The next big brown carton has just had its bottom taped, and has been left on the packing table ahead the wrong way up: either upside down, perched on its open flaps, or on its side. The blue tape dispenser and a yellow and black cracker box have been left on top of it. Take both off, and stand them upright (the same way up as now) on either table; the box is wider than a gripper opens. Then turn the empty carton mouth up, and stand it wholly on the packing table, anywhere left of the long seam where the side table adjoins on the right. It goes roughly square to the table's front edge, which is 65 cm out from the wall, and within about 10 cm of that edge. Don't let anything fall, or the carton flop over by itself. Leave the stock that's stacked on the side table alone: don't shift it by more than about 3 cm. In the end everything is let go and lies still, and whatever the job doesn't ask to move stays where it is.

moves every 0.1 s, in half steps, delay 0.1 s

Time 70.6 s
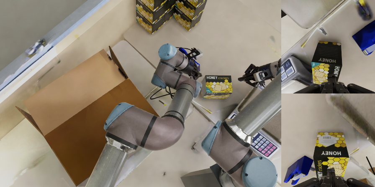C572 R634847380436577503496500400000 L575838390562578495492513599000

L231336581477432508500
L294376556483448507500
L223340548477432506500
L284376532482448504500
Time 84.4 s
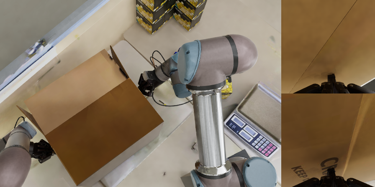C572 R498835362437574478473505596000 L406834290586551495526448419000

R500502496 L503498504
R500502496 L503498504
R500502496 L503498504
R500502496 L503498504
R500502496 L503498504
R498502495 L503498504
R498502495 L503498504
R498502495 L503498504
R498502495 L503498504
R500502496 L503498504
R500502496 L503498504
R500502496 L503498504
R500502496 L503498504
R497500496 L507496504
R497496496 L509492505
R503490499 L515486506
R507484504 L522480509
R515480510 L531476514500498500500
R522480514499498502500 L538474518
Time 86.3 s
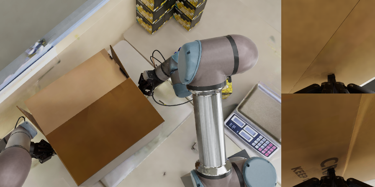C572 R498833363437575478473505596000 L407833290586551495526447419000

R527480517 L543474521502496501500
R524484515 L541476522
R525484518499496502500 L541476522503496499500
R525482518 L542476522501496498500
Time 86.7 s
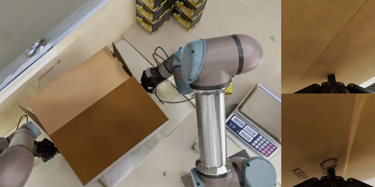C572 R502831366437575478472504596000 L411830291586551496527448419000

R526482519 L544476523501494498500
R528480519498496499500 L546474524
R528480519 L546474524
R528480519498496499500 L546474524
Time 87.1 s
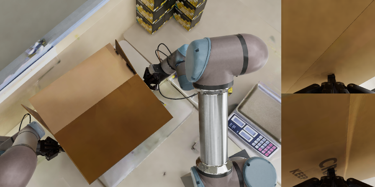C572 R505829369437575477470504595000 L416828293586551497529447420000

R528480519 L547474523503496499500
R528480519497496501500 L547474523
R530480520 L549474524503494499500
R528480519497496501500 L546474524
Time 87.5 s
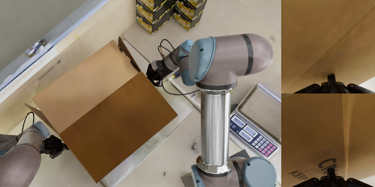C572 R509826372438575476469504595000 L421826295586551498530447420000

R528480519 L546472524
R528480519499496502500 L546472524500496500500
R528480519 L546472524
R528480519499494502500 L548472525501496498500
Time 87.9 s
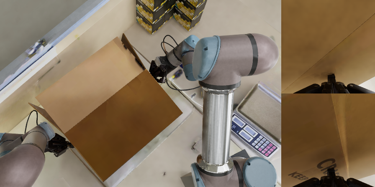C572 R513824375438575476468504595000 L426823297586551500531447421000

R528480519 L546472524503496499500
R528480519 L546472524503494499500
R528480519 L546470524
R528478519497496501500 L546470524
